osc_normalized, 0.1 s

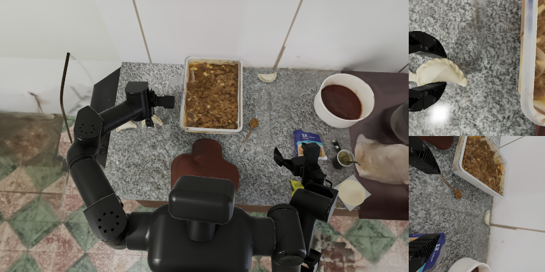R 373 -336 204, 78 21 -59, 25 -97 -3, 105. L 532 266 53, 1 1 -100, -100 -5 -1, 46. Camera -40 -5 1356, 36 1 -93, 4 -100 1

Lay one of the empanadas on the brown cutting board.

[0.000, 0.000, 0.000, 0.000, 0.000, 0.000, -1.00, -0.067, -0.024, 0.009, -0.007, 0.007, -0.026, 0.16]
